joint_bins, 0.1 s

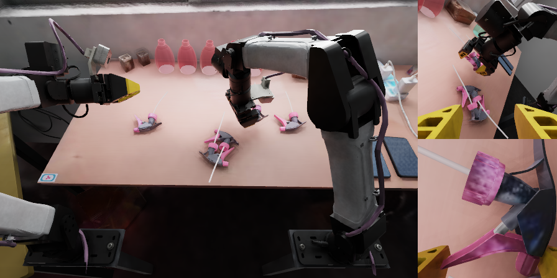R joints 31 128 104 -65 13 102, 391 -114 54, 13 -17 -98, -94 -33 -7, 71. L joints 6 84 48 -6 75 -5, 325 181 214, 28 -95 -17, -63 -31 71, 42. Camera -80 -6 558, 59 0 -81, 0 -100 0

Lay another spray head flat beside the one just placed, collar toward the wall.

128 128 126 131 128 128 82 128 128 128 128 128 128 112
